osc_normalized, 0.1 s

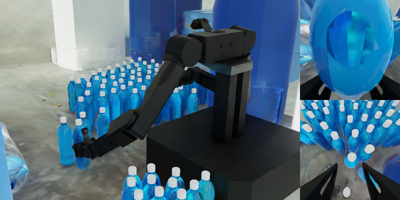R 471 -256 304, 75 -4 -67, -6 -100 0, 64. L 412 505 154, 98 -4 -20, -4 -100 2, 69. Camera -976 1230 954, 71 -61 -34, -65 -76 0

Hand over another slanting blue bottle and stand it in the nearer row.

[0.001, -0.003, -0.001, 0.000, 0.000, 0.000, -0.29, 0.001, 0.004, 0.002, 0.000, 0.000, 0.000, 0.45]
